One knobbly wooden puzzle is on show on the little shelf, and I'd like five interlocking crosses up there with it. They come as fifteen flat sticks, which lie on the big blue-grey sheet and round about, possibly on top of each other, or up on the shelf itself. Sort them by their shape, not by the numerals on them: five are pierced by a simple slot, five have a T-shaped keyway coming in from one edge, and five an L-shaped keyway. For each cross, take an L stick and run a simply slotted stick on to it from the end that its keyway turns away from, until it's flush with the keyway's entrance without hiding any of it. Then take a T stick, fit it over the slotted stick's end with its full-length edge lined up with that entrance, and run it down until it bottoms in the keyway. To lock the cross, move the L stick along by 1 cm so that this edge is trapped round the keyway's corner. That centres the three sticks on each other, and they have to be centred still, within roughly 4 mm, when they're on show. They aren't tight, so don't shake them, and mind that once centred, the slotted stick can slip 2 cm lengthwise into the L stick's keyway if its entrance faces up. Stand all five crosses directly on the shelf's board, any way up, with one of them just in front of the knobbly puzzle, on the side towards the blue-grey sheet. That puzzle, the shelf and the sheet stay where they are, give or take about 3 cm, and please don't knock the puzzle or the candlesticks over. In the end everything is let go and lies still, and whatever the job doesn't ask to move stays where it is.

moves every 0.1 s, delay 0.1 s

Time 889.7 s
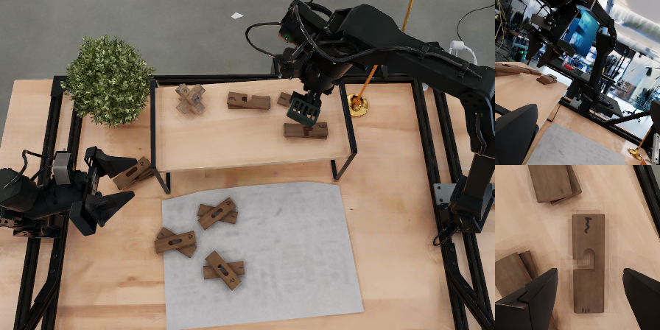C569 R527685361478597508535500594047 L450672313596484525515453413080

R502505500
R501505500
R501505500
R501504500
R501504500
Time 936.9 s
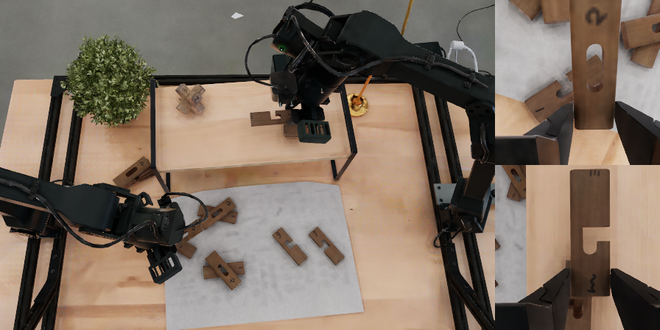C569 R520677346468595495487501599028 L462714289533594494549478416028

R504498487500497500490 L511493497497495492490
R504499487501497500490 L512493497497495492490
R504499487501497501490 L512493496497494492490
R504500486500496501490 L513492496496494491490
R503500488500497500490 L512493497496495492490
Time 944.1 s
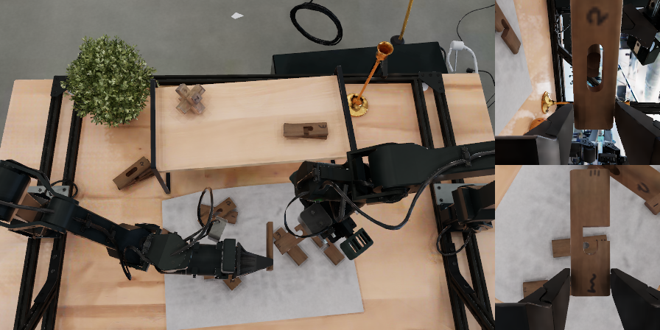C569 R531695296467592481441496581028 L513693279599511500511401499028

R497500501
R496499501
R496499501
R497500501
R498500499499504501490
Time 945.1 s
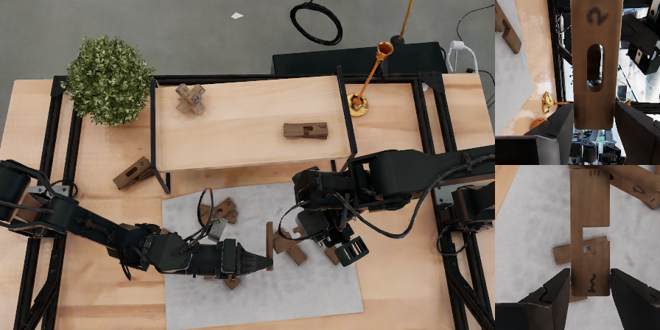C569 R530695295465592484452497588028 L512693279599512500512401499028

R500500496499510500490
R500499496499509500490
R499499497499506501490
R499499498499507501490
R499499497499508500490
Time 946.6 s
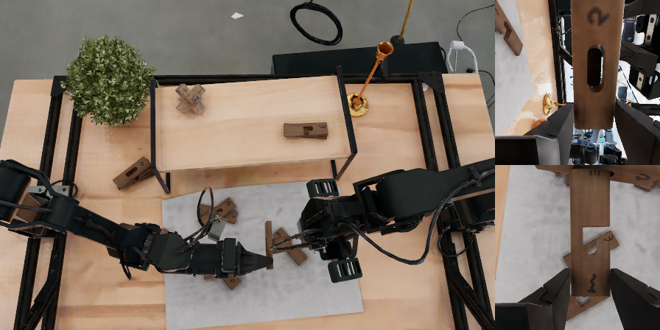C569 R531695291462592491477500597028 L512693279599512500512401499028

R497499500500502501490
R497499499500505501490
R497499497499507500490
R498499496499508500490
R497498496499508501490
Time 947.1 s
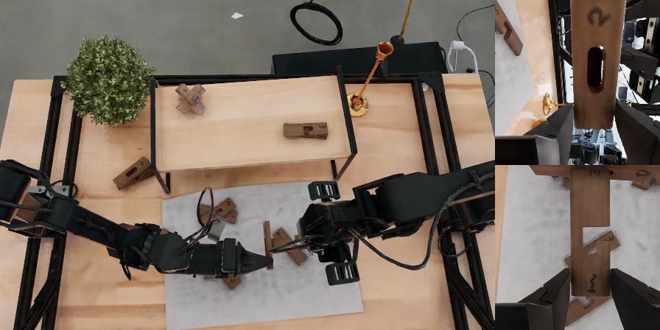C569 R530695289461592493484500599028 L512693279599512500512401499028

R498499496500508501490
R498499498500506500490
R497499499500505500490
R496499498499504501490
R496499497499504500490
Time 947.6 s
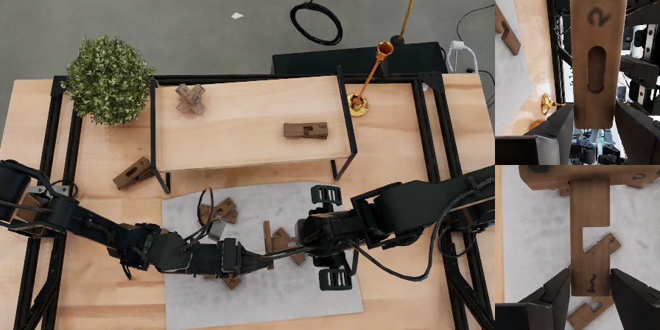C569 R529695288460592497494500600028 L513693279599511500511401499028

R496499498499504500490
R496499498
R496499499
R496498499
R496498499
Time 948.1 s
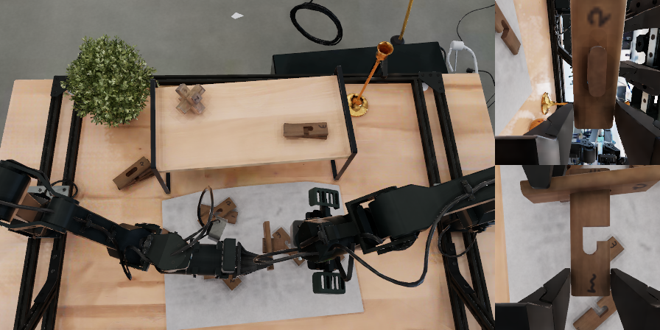C569 R527694287460592498498501600028 L513693279599511500511401499028

R497498500
R497499500
R496499500
R495499500
R495499501
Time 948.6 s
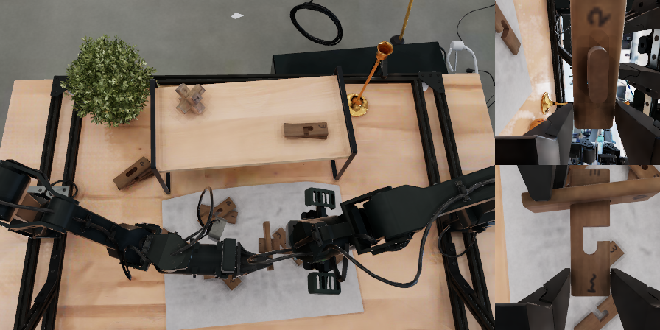C569 R525694287460592499499501600028 L513693279599511500511401499028

R496499500
R496499500
R495499500
R496499500
R497499500
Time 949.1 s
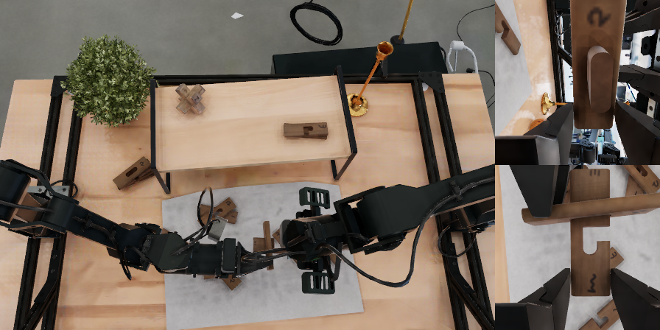C569 R522694287460592499499501600028 L513693279599511500511401499028

R496499500
R498499500
hold
hold
hold
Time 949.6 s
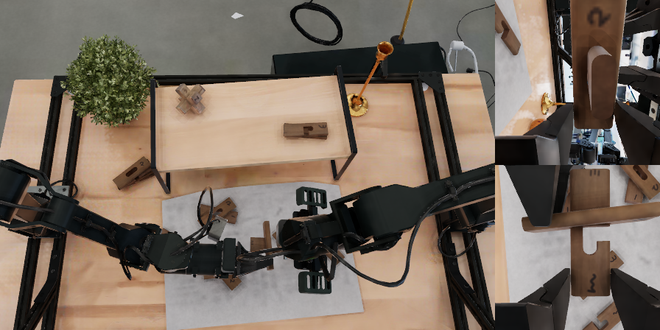C569 R521694287460592499499501600028 L513693279599511500511401499028

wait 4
L500500500500500500519
L500500499500500500519
L500500500500500500516
hold
hold
hold
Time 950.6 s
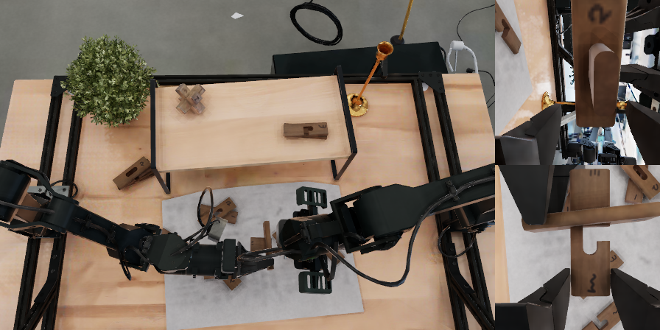C569 R521694287460592498499501600028 L513693279599511500511401499045

hold
L494500501
L488499501
L487498501
L487498501
L486498501
L485498501
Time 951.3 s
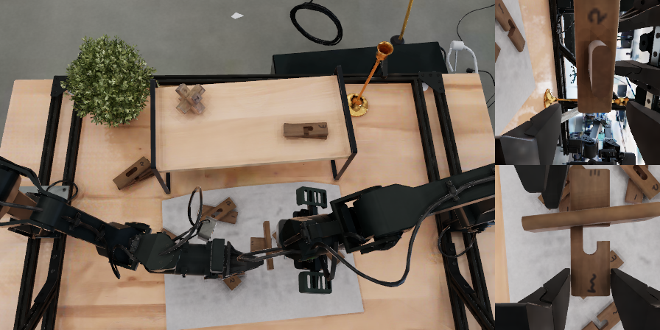C569 R521694287460592498499501600028 L507692279599512499512401499045

L485498501
L485498501
R501501501502496499490 L486502501498500504500
R501502503504493500490 L487505502496500507500
R501503505504491499490 L487509503496501509500
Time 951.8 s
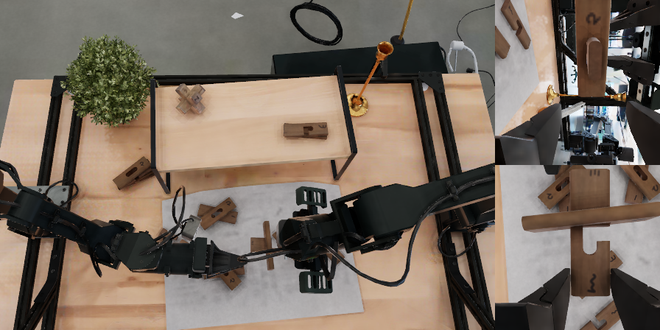C569 R521694287460592499496500600028 L500692279599514499514401500045

R501503504503494499490 L491506501497501507500
R501501503504492500490 L491506502495500510500
R503503503506488499490 L489507503493499514500
R502502502504491499490 L493505502495499510500
R502501503504491500490 L493505502495499510500
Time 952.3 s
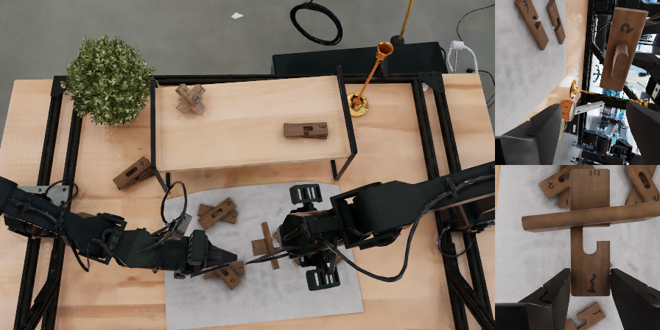C569 R522694289461592499479492597028 L494696280595532497532406509045

R502501503505488500490 L491506503493498513500
R502502503504491500490 L493504503495498510500
R502502503504491501490 L492507502495498511500
R503503503505489501490 L492506503494496513500
R502502502504491500490 L494504502495497510500
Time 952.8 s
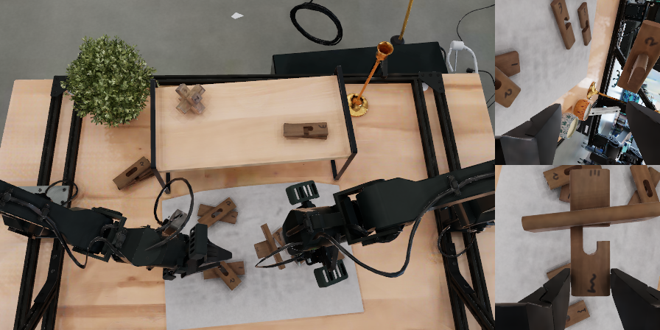C569 R523695290460592499464486592028 L490699281587549497548415519045

R502502503504490501490 L492507503495496511500
R503502503505489502490 L492506504494495513500
R502502503504492501490 L494504503495496509500
R502502502504491501490 L493507503496496510500
R503502503505488502490 L492507503495494513500
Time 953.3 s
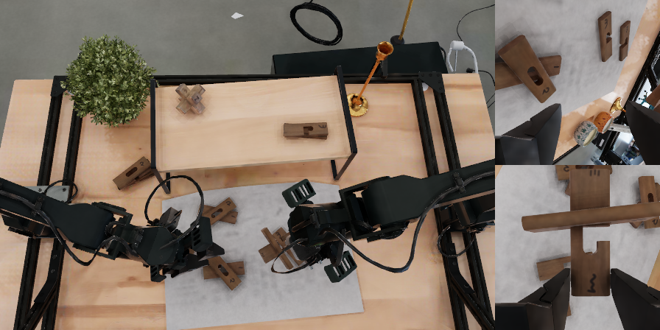C569 R524696292459591498449478583028 L486703282576564497562428531045

R505503504506485503490 L490510505493491516500
R505502504506485503490 L488513505493491517500
R504502504506485504490 L490509504494491515500
R504502504506485504490 L489510504494490516500
R504503504505485505490 L490510505495489516500
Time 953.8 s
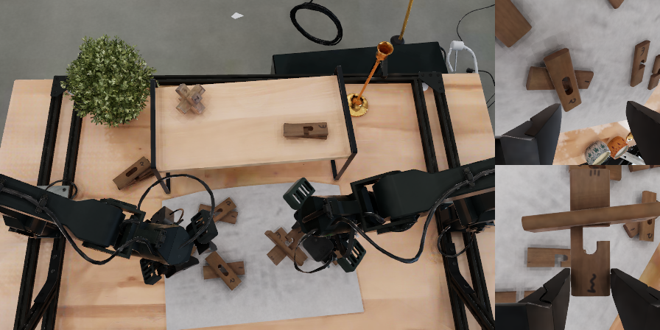C569 R526696294454589496432468565028 L480707284557582499572450548045

R504503504504485505490 L491509506495489515500
R505502503504485505490 L490510505496489515500
R504501503505485505490 L490510505496488515500
R503502502503491503490 L494506503498492509500
R503502501502491503490 L495505503498493508500
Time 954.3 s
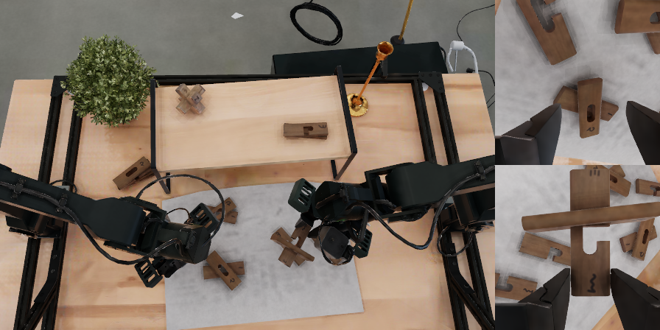C569 R528697295448585489421458544028 L475712286534594500571474566045

R503502502502490504490 L494507502498492510500
R503502502502491503490 L495506503498492509500
R503502502502491503490 L496505502498492508500
R503501502501491504490 L496505502498492508500
R502502502502491504490 L494505503499492509500
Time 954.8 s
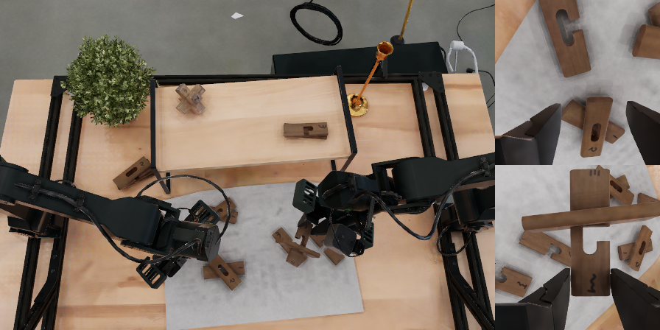C569 R529698296446582483418452531028 L473715287521598500565486575045

R501501501501494502490 L496503502500495505500
R502501501501495502490 L497503501500496505500
R502501501501494503490 L497504502499495505500
R502502501501493503490 L497504502499494506500
R502501501500494502490 L497504502499494506500
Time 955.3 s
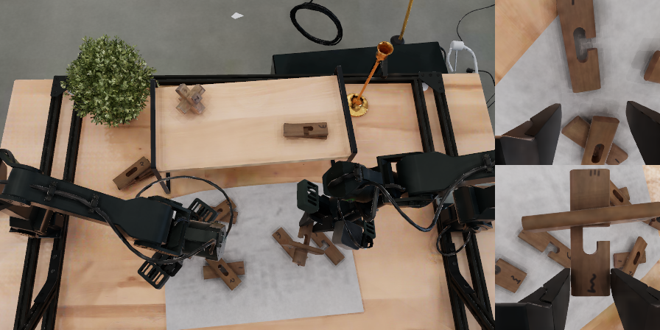C569 R530698297443579478418447520028 L470717288509600501558494581045

R502501501500495502490 L498503501500495505500
R502501501500496502490 L498503501500496503500
R501501501500497501490 L498503501500497502500
R501501501500497501490 L497503501
R502501501501497501490 L496504502500498502500
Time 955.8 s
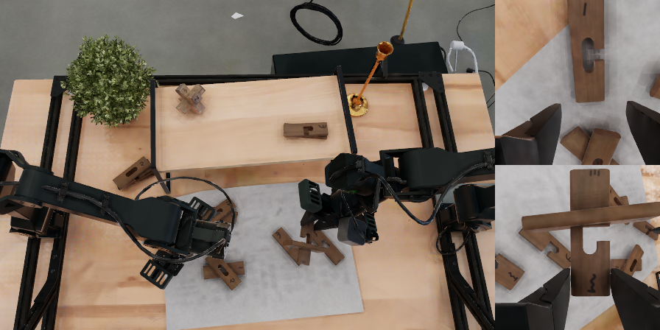C569 R530698298443577473418444514028 L468719288502600501553498585045

R502502501500497501490 L496504501500498503500
R502502501500496501490 L497503501500497502500
R502502501500496501490 L497503501500498502500
R502501502500497502490 L497503502500498502500
R502501501 L497503501
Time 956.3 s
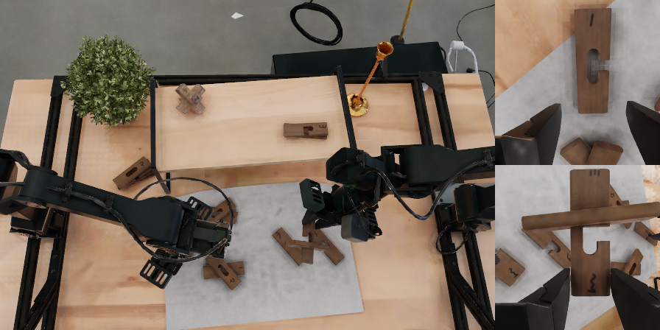C569 R531699298443576470419442509028 L467720289499600501549500587045

R501501501
hold
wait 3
L502503500
L504506499
L505507499
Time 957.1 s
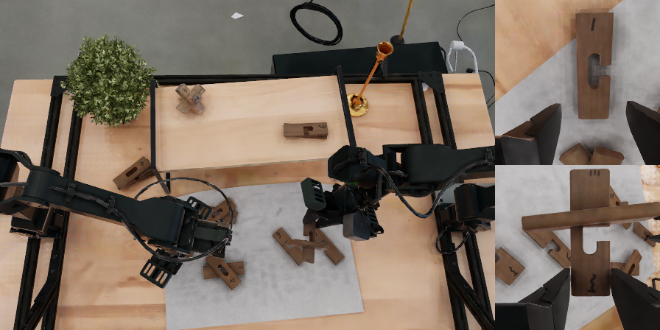C569 R531699299442576470419442509028 L466721289497600501549501587045

L505505498
L504504498
L503504499
L503505500
L503504499
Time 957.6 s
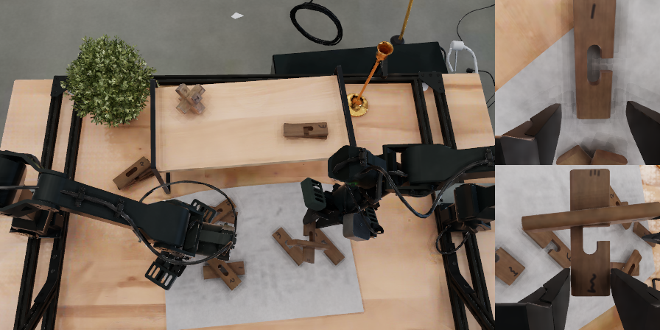C569 R531699299442576469419442509028 L468724288497600501549501587045

L503504499499499500500
L502503499
L501504500
L500505500
L500505500
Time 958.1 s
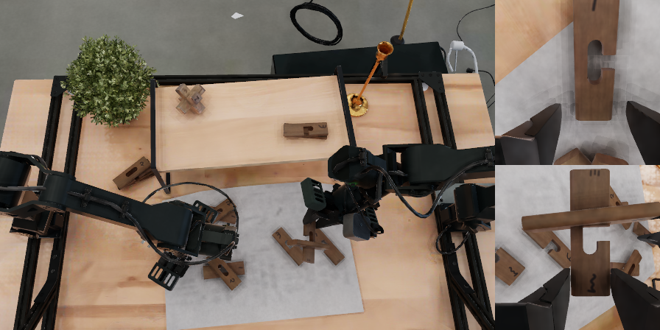C569 R531699299442576469419442509028 L469726288497600499548502588045

L501505500
L500505500
L500505500
L500503500
L501501501500500500460
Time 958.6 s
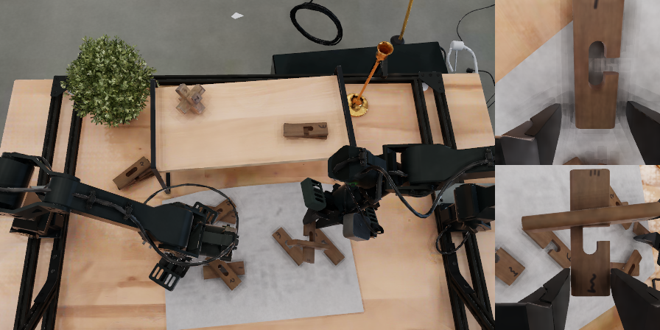C569 R532699299442576469419442509028 L469729288497600499548502588045

L500501500500500500460
L500500500500500500467
L499500500500500500473
L500500500500500500473
L500501500500500500473
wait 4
L500492500
L500484500
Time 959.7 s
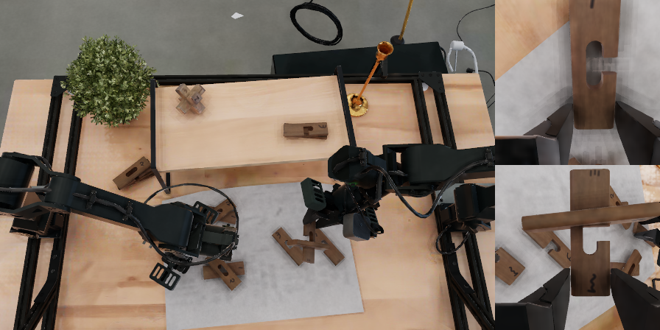C569 R532699299442576469419442509028 L469729288498600500548501588028

L507479499500506496490
L511478498500512493490
L513482498500516491490
L511487499501517490490
L510491499502517489490
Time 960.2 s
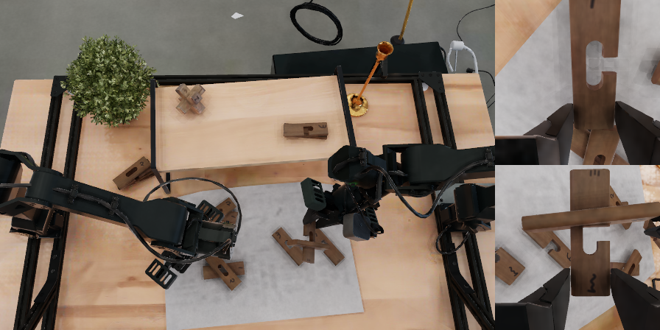C569 R532699299442576469419442509028 L472720288506600499561497579028

L509492500502518489490
L509492500503518490490
L510492500503517490490
L510492499504516489490
L510492499504517489490
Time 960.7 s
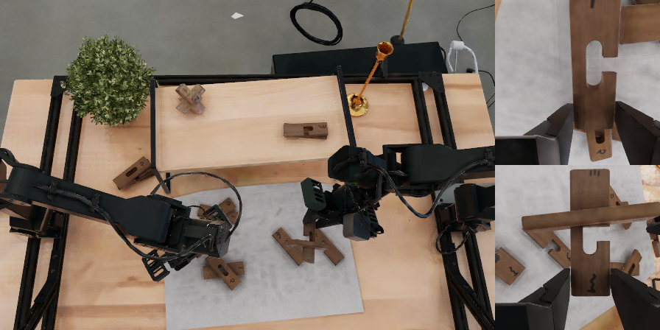C569 R532699299442576469419442509028 L477717287523597499581482556028

L511493500505517489490
L511493499506516489490
L511493499506516489490
L511493499506516489490
L512493499507516489490
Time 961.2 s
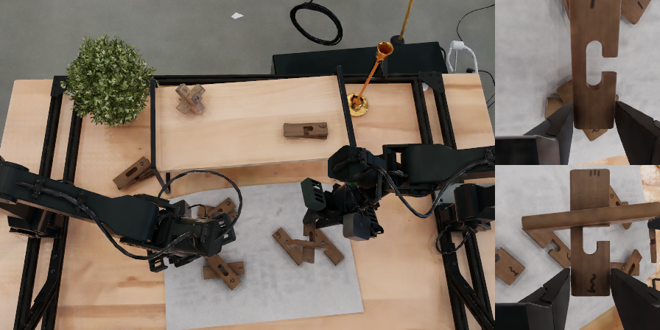C569 R532699299442576469419442509028 L482714287540592498588462528028

L512493500508515489490
L512494500508514489490
L512494500509514489490
L512494499510514488490
L512494499510514488490
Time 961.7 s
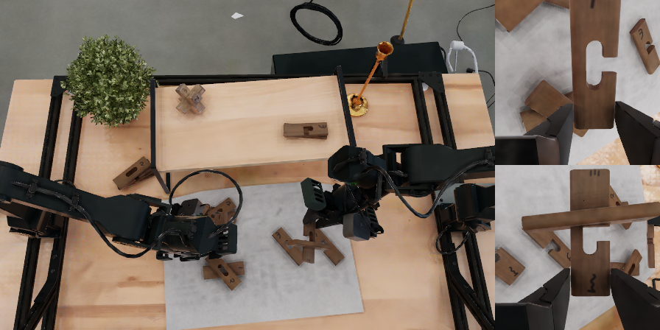C569 R532699299442576469419442509028 L488711287555583498583445499028

L512495499510513489490
L512494500511513489490
L512494500511512488490
L512495500512512488490
L512495500512511489490
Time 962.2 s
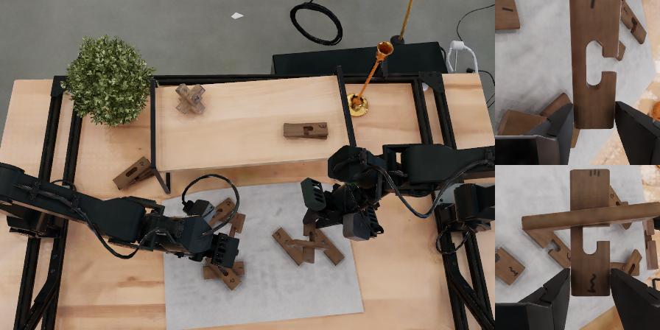C569 R532699299442576469419442509028 L494709287570572497567433469028

L513496500513511489490
L512496500513510488490
L512495500514510488490
L512495500514509488490
L511496500514508489490
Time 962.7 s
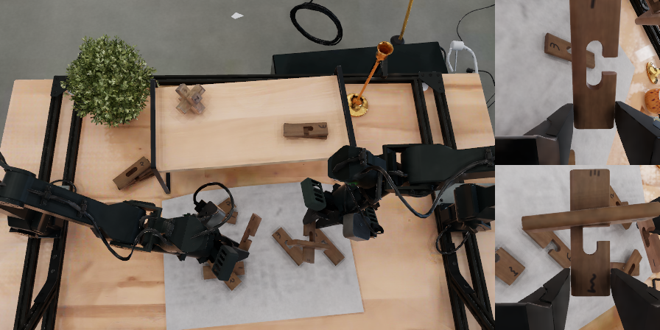C569 R532699299442576469419442509028 L500707286582558497546432442028

L511497500515508489490
L511495500515508488490
L511495501515507488490
L510496500515506488490
L510496501516505489490
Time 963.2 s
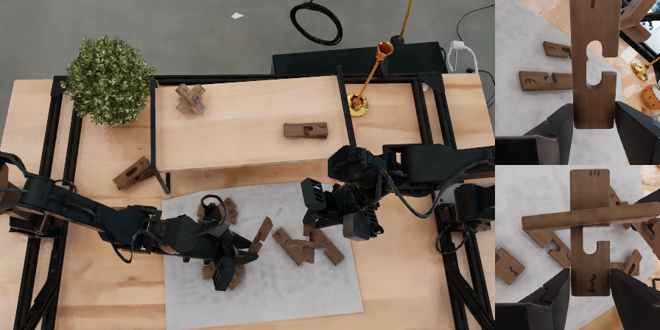C569 R531699299442576469419442509028 L506705286591542498524444421028

L510496501516504489490
L506496501510502493490
L505497501509502493490
L507497501510502492490
L506497501510502493490
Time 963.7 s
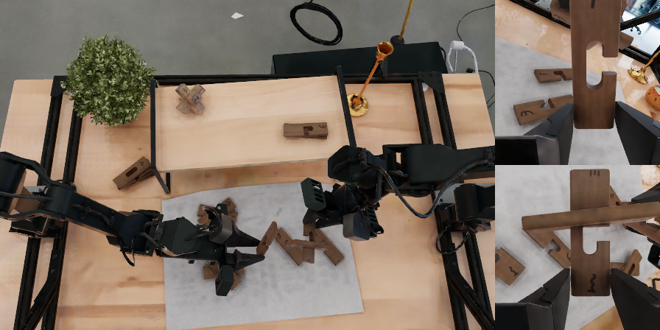C569 R531699299442576469419442509028 L510704286596529499511460409028

L505496501510501493490
L505497501510501493490
L505497501511501492490
L503498500507501495490
L504497501506500496490
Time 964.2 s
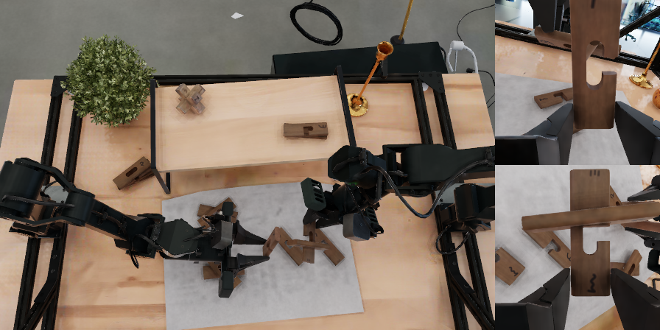C569 R531699299442576469419442509028 L512703286598518500504477403028

L505497501508500495490
L505496501511500493490
L504495501508500495490
L506494502510499496490
L510491502513499494490
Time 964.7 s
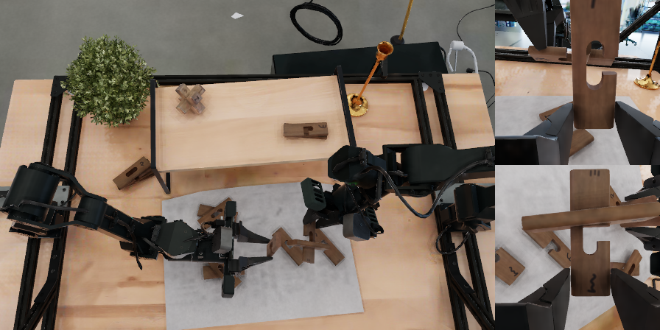C569 R531699299442576469419442509028 L514702286599511501502491400028

L507494502510499496490
L503497501503499498490
hold
hold
L501498501
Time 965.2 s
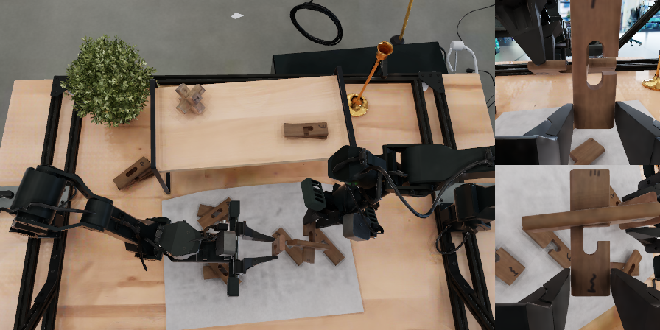C569 R531699299442576469419442509028 L516701287600507502502502400028

L501498501
L500498501
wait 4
R498500500501498501490
R495500499502497502490
R494500500503497502490
R494499500503497503490
